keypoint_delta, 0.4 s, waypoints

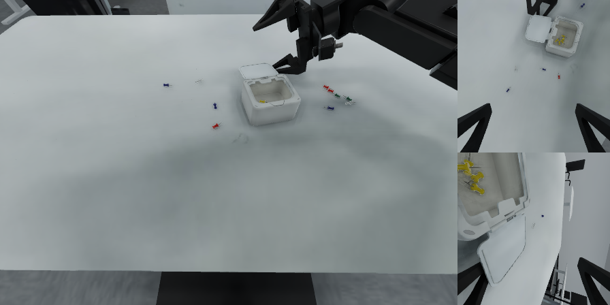R 79 212 390, -91 39 -15, -40 -92 3, 100. L -106 57 295, 37 91 20, 49 -1 -87, 99. Base. Camera 288, -1 86 51, 100 1 0

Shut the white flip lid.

R505473506487489499501474504 L501501500502500495499500503 B500500500
